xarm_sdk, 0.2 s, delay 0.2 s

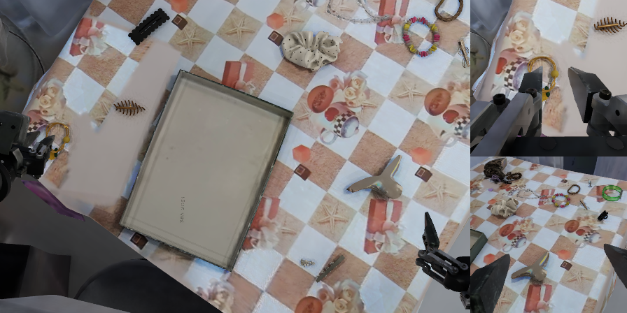R 303 -334 234, 79 21 -57, 26 -96 1, 88. L 296 297 97, 54 -2 -84, -1 -100 2, 25. Camera 145 -57 1107, 19 4 -98, 23 -97 0
right.set_servo_cartesian([303.0, -334.4, 234.3, 179.4, -55.3, 15.8])
right.set_gripper_position(850)
left.set_servo_cartesian([295.9, 296.8, 97.4, 178.5, -32.5, 0.2])
left.set_gripper_position(237)

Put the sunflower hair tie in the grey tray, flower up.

left.set_servo_cartesian([296.8, 288.4, 68.3, 179.0, -27.4, 2.7])
left.set_gripper_position(234)
